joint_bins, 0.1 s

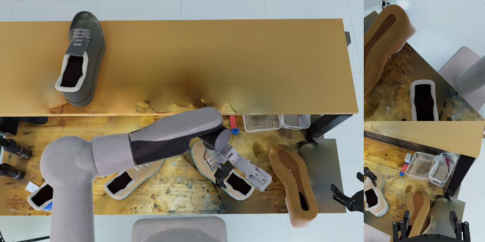R joints -68 43 108 -123 53 59 67, 249 -433 274, 75 30 -58, 37 -93 0, 69. L joints -101 2 95 -79 -40 30 -73, 298 -158 123, -29 -31 -90, -74 67 0, 69. Camera 151 -7 1118, 31 -1 -95, -1 -100 0

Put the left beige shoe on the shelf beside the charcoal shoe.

128 128 128 128 128 128 128 255 129 128 129 129 128 126 130 255
